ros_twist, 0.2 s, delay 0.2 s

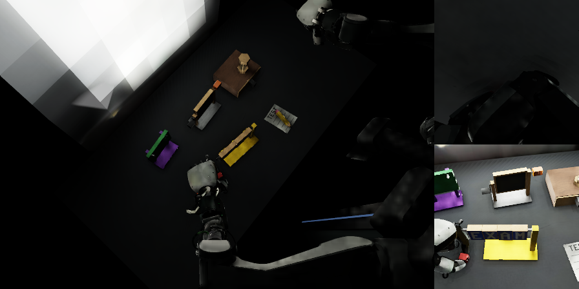R 410 -369 191, 9 18 -98, 89 -46 0, 30, tips -48 -100 66, -48 -44 71, -30 -74 2, -42 -74 -12, -52 -71 -29. L 355 174 14, -19 -55 -82, 95 -31 -1, 18, tips 11 -91 76, 12 -46 77, 18 -73 14, 36 -72 6, 55 -70 -2. Camera 239 317 1011, 19 -21 -96, -76 -65 0

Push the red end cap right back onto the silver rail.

right_twist: {linear: {x: 0.000, y: 0.000, z: 0.000}, angular: {x: 0.00, y: 0.00, z: 0.00}}
right_gripper: {position: 0.035}
right_thumb: {thumb_x: 0.000, thumb_y: 0.000, thumb_z: 0.000}
right_index: {index_x: 0.000, index_y: 0.000, index_z: 0.000}
right_middle: {middle_x: 0.000, middle_y: 0.000, middle_z: 0.000}
right_ring: {ring_x: 0.000, ring_y: 0.000, ring_z: 0.000}
right_little: {little_x: 0.000, little_y: 0.000, little_z: 0.000}
left_twist: {linear: {x: 0.067, y: 0.088, z: 0.163}, angular: {x: -0.01, y: 0.02, z: 0.38}}
left_gripper: {position: 0.000}
left_thumb: {thumb_x: 0.000, thumb_y: 0.000, thumb_z: 0.000}
left_index: {index_x: 0.000, index_y: 0.000, index_z: 0.000}
left_middle: {middle_x: 0.000, middle_y: 0.000, middle_z: 0.000}
left_ring: {ring_x: 0.000, ring_y: 0.000, ring_z: 0.000}
left_little: {little_x: 0.000, little_y: 0.000, little_z: 0.000}
